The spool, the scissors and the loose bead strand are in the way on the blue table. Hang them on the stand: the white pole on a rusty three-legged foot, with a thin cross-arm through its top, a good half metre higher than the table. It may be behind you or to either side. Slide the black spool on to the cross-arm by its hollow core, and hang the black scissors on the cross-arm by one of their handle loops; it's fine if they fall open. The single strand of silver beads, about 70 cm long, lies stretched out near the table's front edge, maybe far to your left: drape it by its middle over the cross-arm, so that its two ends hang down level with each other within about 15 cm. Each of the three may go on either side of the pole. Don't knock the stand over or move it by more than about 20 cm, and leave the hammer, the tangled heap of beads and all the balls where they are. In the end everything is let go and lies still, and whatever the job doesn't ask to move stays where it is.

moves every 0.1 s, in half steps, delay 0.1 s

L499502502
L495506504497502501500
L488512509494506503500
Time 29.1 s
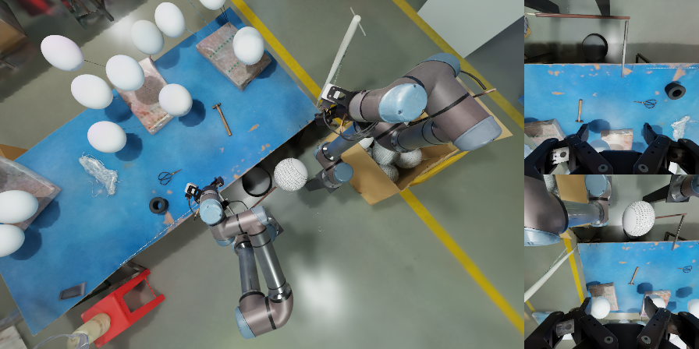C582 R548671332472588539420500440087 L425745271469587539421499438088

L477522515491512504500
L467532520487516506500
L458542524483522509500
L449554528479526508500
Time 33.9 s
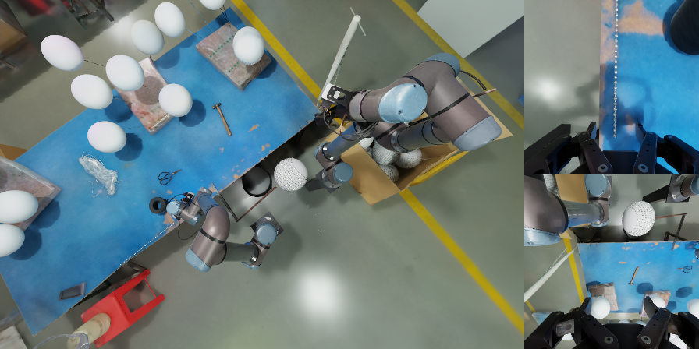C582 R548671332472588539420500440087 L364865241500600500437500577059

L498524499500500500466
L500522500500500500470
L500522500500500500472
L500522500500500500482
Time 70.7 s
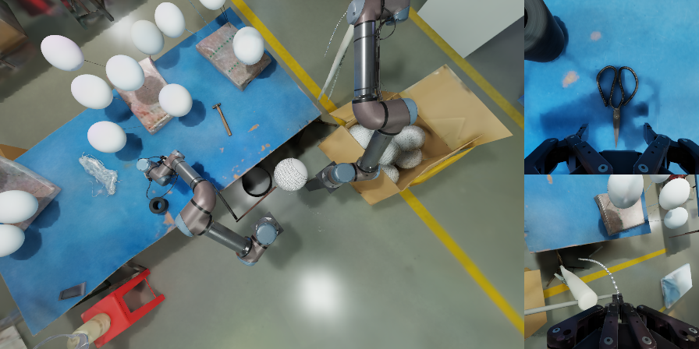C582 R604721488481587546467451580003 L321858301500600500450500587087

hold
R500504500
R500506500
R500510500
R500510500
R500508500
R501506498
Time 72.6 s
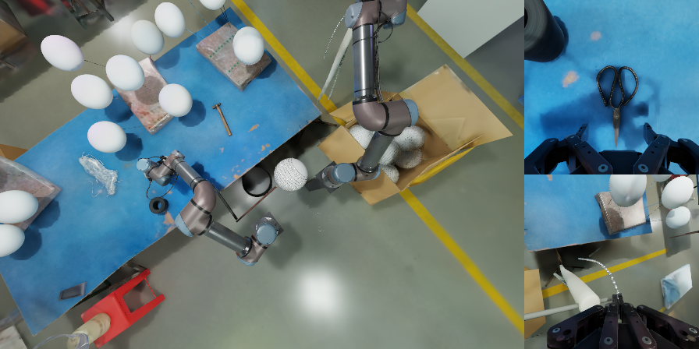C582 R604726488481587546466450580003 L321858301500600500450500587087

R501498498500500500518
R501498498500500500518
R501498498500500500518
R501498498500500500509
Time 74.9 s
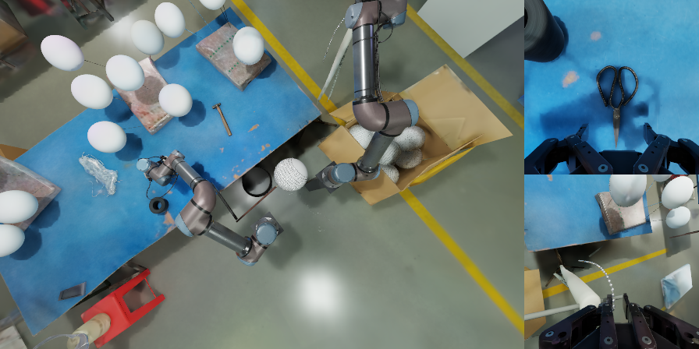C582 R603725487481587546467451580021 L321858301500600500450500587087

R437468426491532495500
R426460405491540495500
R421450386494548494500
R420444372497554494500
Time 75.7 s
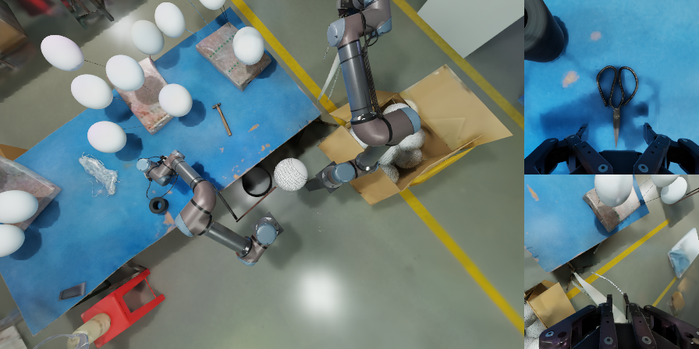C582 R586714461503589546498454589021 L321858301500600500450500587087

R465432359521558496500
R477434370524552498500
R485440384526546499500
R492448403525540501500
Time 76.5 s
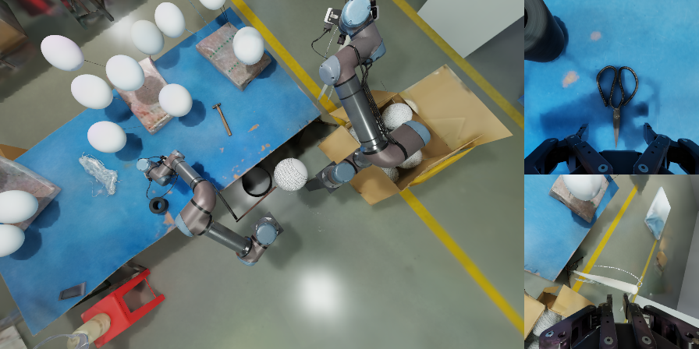C582 R581700436522580556528439574021 L321858301500600500450500587087

R500496488
R500498493
hold
hold
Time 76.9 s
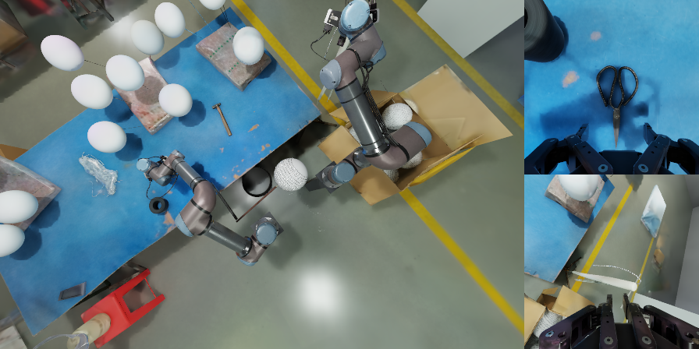C582 R581699435523579557530439573021 L321858301500600500450500587087

hold
hold
hold
hold
L497510501500500500460
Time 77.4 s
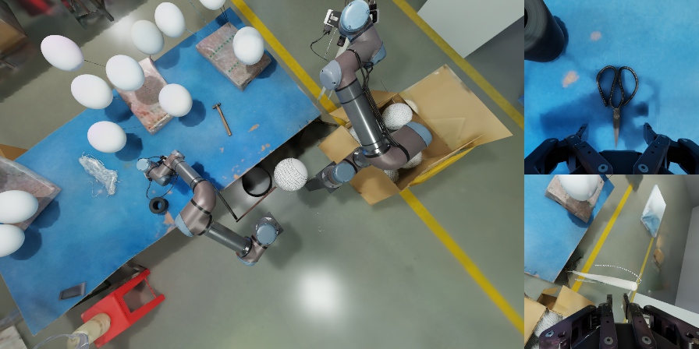C582 R581699434523579557530439573021 L321858301500600500450500587087

L495520501500500500460
L492530502500500500460
L490538501
L490540501500500500460
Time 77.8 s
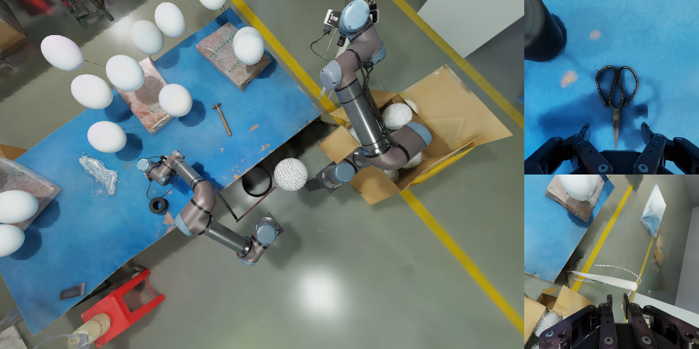C582 R581699434523579557530439573021 L320859301500600500450500587074

L490542501500500500470
L492544502500500500485
L493544500500500500489
L495544501500500500491
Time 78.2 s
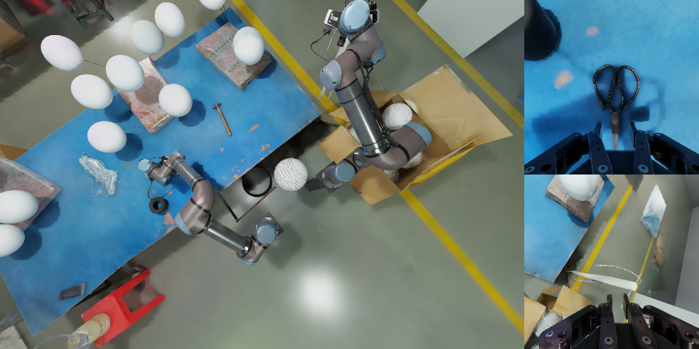C582 R581700434523579557530439573021 L319865302500600500450500587039

L496542500
L497534501
L498532499
L498530499
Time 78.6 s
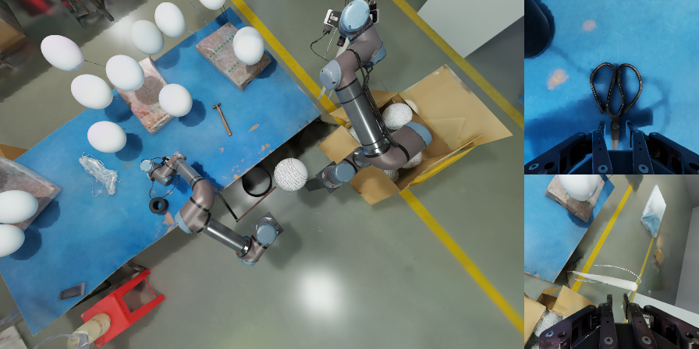C582 R581700434523579557530439573021 L319869302500600500450500587036

L498528499
L498522499
L498516499
L500510500500500500464
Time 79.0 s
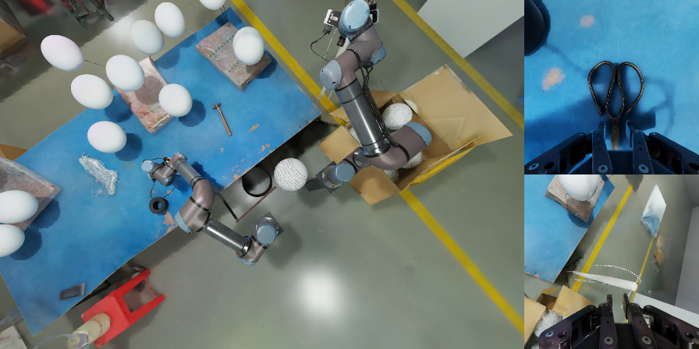C582 R581700434523579557530439573021 L319872302500600500450500587036

L500506500500500500464
L500504500500500500464
hold
L500502500500500500471
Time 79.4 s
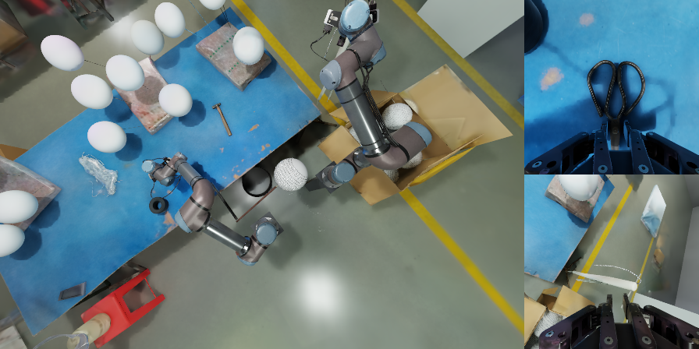C582 R581700434523579557530439573021 L319873302500600500450500587023

L500502500500500500484
L500502500500500500484
L501502498500500500484
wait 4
L501490498
L501478498
L501466498
L501454498
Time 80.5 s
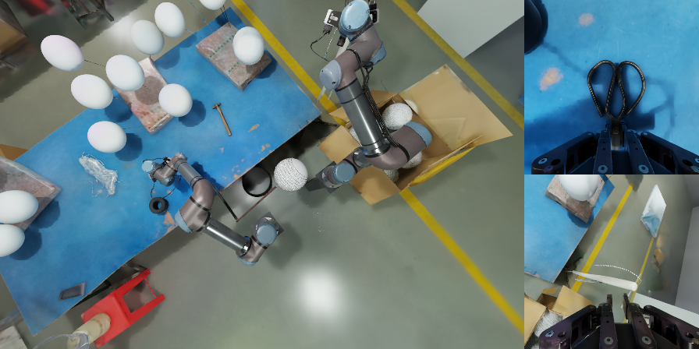C582 R581700434523579557530439573021 L319872302500600500450500587017

L500444500
L497454501
L497464501
L497476501
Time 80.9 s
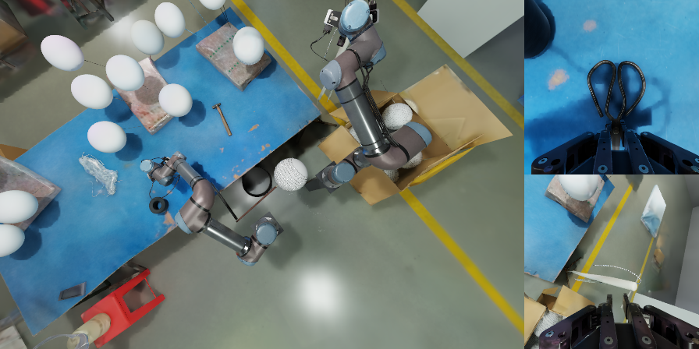C582 R581700434523579557530439573021 L319868301500600500450500587017

L497484501
L499488502
L499490502
L499494502
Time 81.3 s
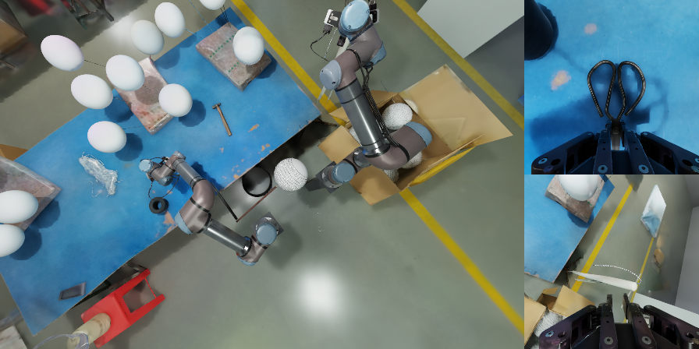C582 R581700434523579557530439573021 L319866301500600500450500587017

hold
hold
hold
hold
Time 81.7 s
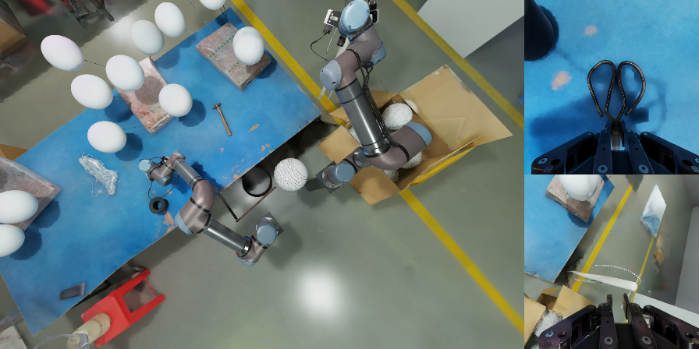C582 R581700434523579557530439573021 L319865302500600500450500587017

hold
L515502514
L558502551500506500490
L625500604500512500490
L704500653500520500490
L683498634500518500490
L744500653500524500490
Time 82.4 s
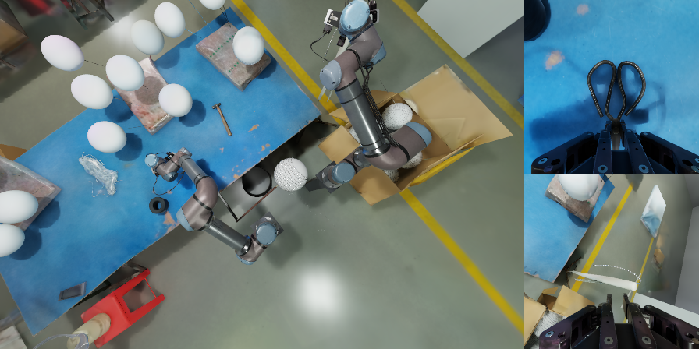C582 R581700434523579557530439573021 L334865315500600500455500589017

L689500609498518499490
L752500621498522499490
L697500586498518499490
L760500591500522500490
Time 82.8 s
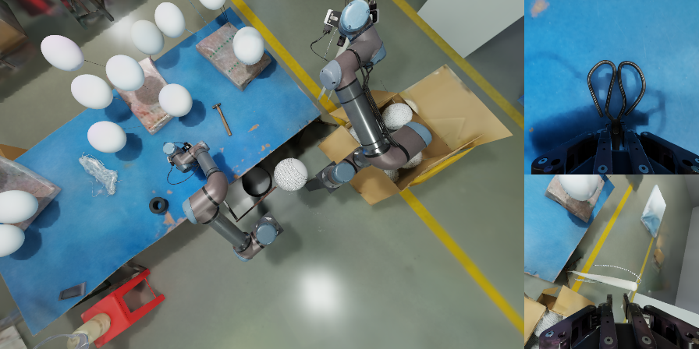C582 R581700434523579557530439573021 L357865328500600500462500593017

L704500564500518500490
L758500559500522500490
L697500540500518500490
L737500528500520500490
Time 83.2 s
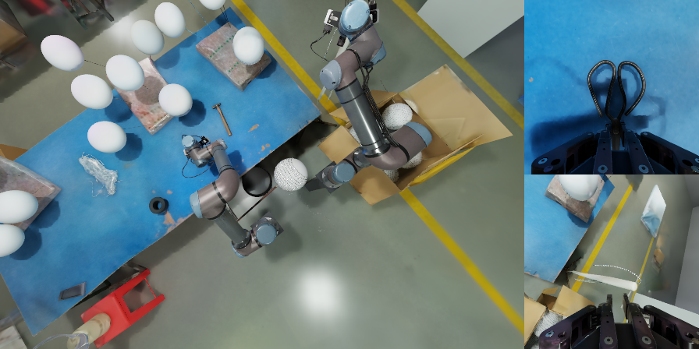C582 R581700434523579557530439573021 L384865338500600500470500595017

L750500513500522500490
L701502505500518500490
L689502495500518500490
L643502489500514500490
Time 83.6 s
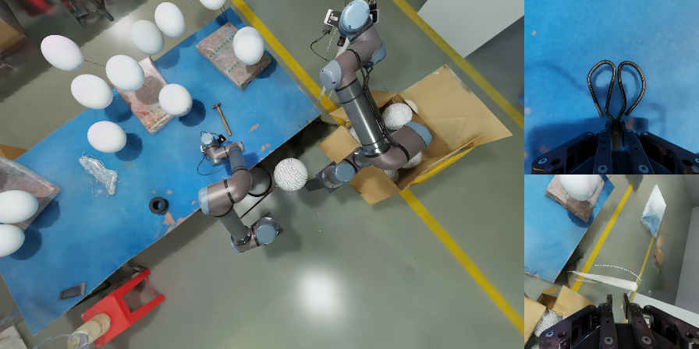C582 R581700434523579557530439573021 L412865341500600500478500598017

L599502489500510500490
L563502491
L535502493
L516500496
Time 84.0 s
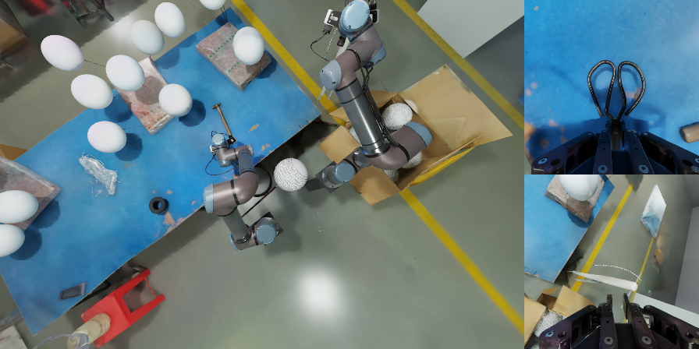C582 R581700434523579557530439573021 L426865340500600500483500599017

L508500498
L504500498
hold
hold
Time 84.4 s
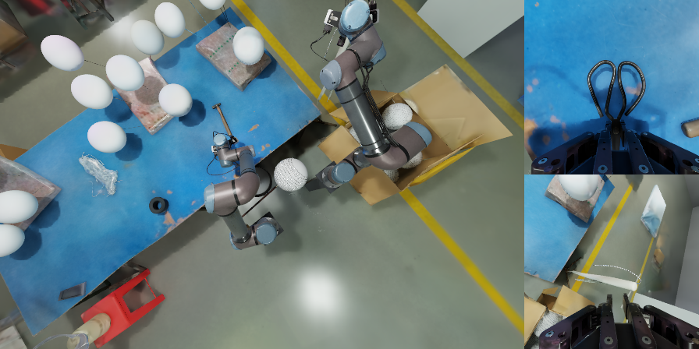C582 R581700434523579557530439573021 L427865339500600500483500599017

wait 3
L497510501
L497520501
L499530502
L499538502
L500532500
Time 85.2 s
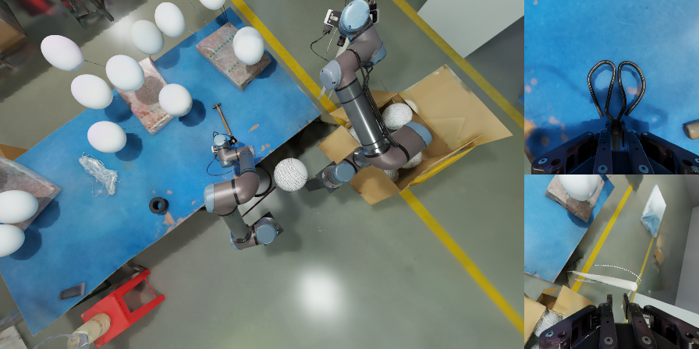C582 R581700434523579557530439573021 L427867339500600500483500599017

L500532500
L500532500
L501530498
L501522498
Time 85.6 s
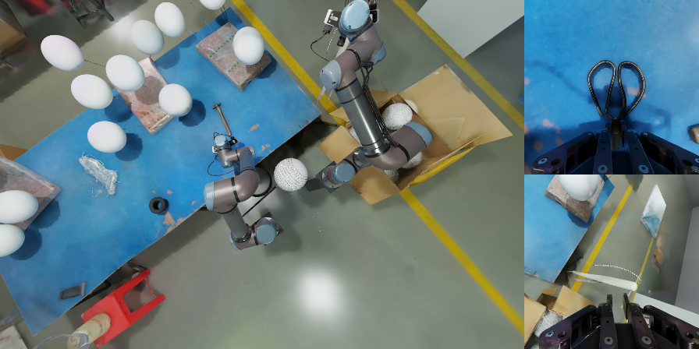C582 R581700434523579557530439573021 L427870340500600500483500599017

L501516498
L501510498498500499524
L501506498498500499524
L501504498500500500524
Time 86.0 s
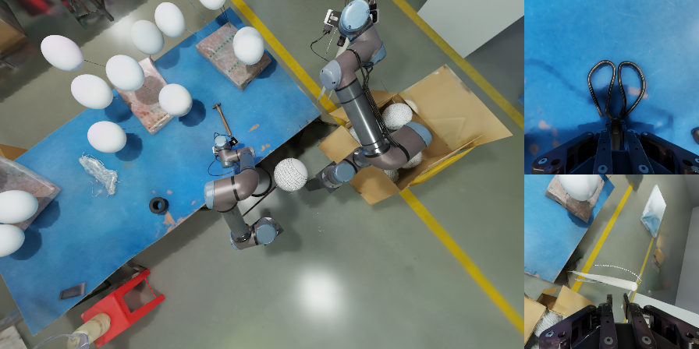C582 R581700434523579557530439573021 L427872340500600500483500599017

L501504498500500500524
L500502500500500500523
L500502500500500500508
hold
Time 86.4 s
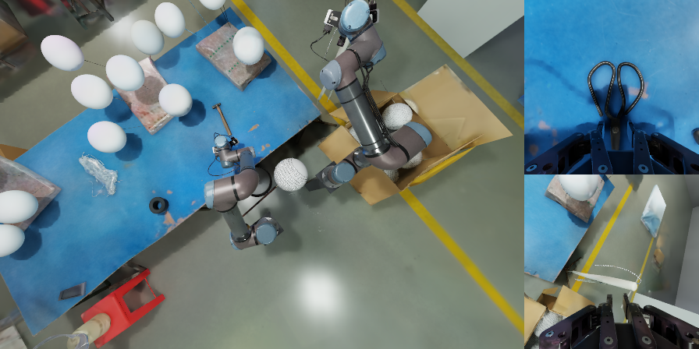C582 R581700434523579557530439573021 L427872340500600500483500599041

hold
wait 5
L500488500500500500540
L500476500500500500540
L500466500500500500540
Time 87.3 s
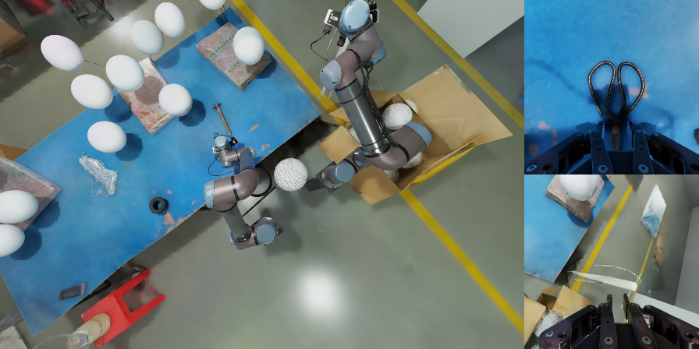C582 R581700434523579557530439573021 L427872339500600500483500599041

L500454500500500500540
L500450500500500500540
L499450502500500500526
L501460503500500500512
